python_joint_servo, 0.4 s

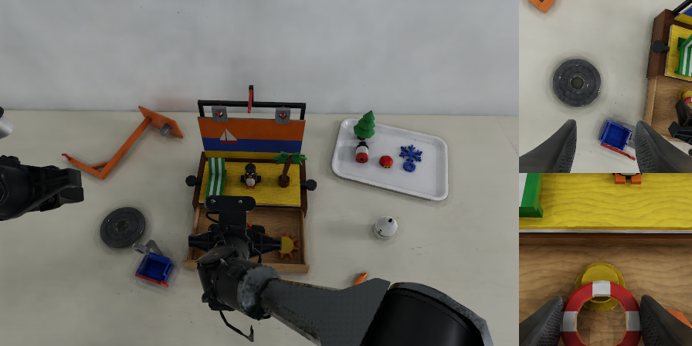R joints 56 128 -79 -64 37 107, 370 32 33, 65 -1 -76, 0 -100 1, 53. L joints 1 75 -61 -12 54 -4, 318 274 236, 44 -15 -88, 13 -96 23, 42. Camera 91 -20 628, 58 2 -81, 4 -100 0
right.servo_j([0.983, 2.239, -1.379, -1.121, 0.653, 1.874])
right.gripper.move(0.053)
left.servo_j([0.020, 1.314, -1.061, -0.207, 0.944, -0.063])
left.gripper.move(0.042)

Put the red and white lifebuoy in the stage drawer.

right.servo_j([0.981, 2.237, -1.381, -1.118, 0.654, 1.871])
right.gripper.move(0.070)
left.gripper.move(0.043)
